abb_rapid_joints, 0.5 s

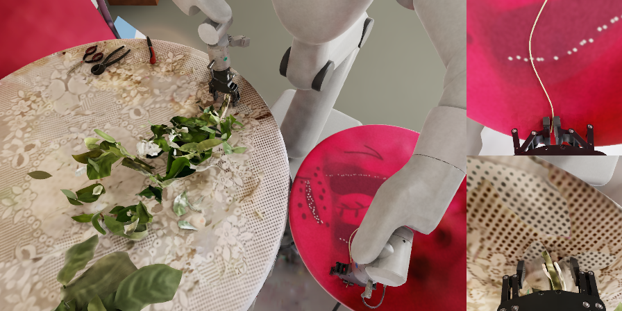R joints 94 51 -123 -128 -28 -15 61, 255 -143 18, 5 5 -100, -17 98 4, 61. L joints -89 34 130 -39 35 -64 -19, 516 414 8, 0 0 -100, -23 97 0, 5. Camera 739 307 801, -37 -34 -87, -59 80 -6
T_ROB_R: MoveAbsJ [93.8,50.7,-122.8,-128.3,-28.0,-15.3,60.5], vmax, fine, tool0;
T_ROB_R: g_MoveTo 61.0;
T_ROB_L: MoveAbsJ [-89.3,34.5,129.8,-38.7,35.3,-64.4,-19.2], vmax, fine, tool0;
T_ROB_L: g_MoveTo 5.1;

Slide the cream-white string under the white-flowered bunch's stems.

T_ROB_R: g_MoveTo 60.1;
T_ROB_L: MoveAbsJ [-88.6,34.5,129.8,-38.2,36.3,-64.2,-18.0], vmax, fine, tool0;
T_ROB_L: g_MoveTo 0.0;
